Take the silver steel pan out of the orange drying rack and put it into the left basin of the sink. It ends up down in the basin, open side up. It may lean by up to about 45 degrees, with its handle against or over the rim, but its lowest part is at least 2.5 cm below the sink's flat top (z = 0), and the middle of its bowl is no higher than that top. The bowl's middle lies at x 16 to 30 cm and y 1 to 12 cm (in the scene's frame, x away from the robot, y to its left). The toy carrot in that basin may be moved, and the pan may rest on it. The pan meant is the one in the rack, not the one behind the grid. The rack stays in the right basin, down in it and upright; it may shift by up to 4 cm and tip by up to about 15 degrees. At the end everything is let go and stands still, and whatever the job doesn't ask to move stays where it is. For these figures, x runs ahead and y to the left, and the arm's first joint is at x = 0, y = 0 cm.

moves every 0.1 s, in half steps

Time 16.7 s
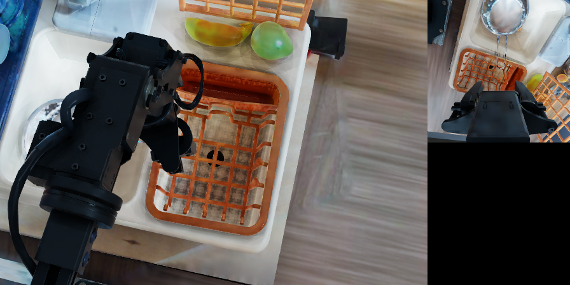C576 R492642291512598514519511402051

done
